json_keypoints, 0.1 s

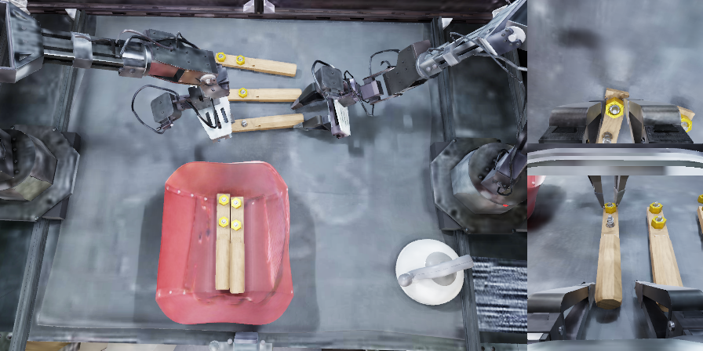R 150 -92 22, -11 84 -53, 99 12 -1, 40. L 121 74 34, -1 1 -100, 94 34 0, 16. Camera -246 -27 831, 30 1 -95, 3 -100 0
{"right": {"points": [163.6, -192.8, 84.8, 120.7, -95.3, 22.0, 180.1, -88.0, 21.2]}, "left": {"points": [121.3, 72.8, 154.0, 137.3, 80.5, 34.0, 103.8, 68.3, 34.1]}}

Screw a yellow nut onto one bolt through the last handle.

{"right": {"points": [163.7, -192.9, 84.6, 121.1, -95.2, 22.0, 179.7, -88.1, 21.2]}, "left": {"points": [121.3, 72.7, 154.0, 129.9, 77.6, 34.0, 111.1, 70.8, 34.1]}}
